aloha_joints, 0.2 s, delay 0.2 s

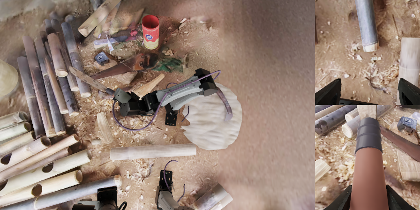R joints 24 55 37 -26 42 27, 287 -225 194, 76 -40 -52, -41 -91 10, 31. L joints -4 75 88 -87 -3 -15, 245 224 274, 29 4 -96, 19 -98 2, 61. Camera 68 -5 940, 3 -26 -96, -99 -11 0
[-0.061, 1.308, 1.542, -1.514, -0.056, -0.253, 0.68, 0.419, 0.968, 0.648, -0.455, 0.739, 0.468, 0.35]

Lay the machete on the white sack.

[-0.031, 1.317, 1.503, -1.510, -0.035, -0.116, 0.69, 0.066, 1.041, 0.837, -0.712, 1.026, 0.834, 0.16]
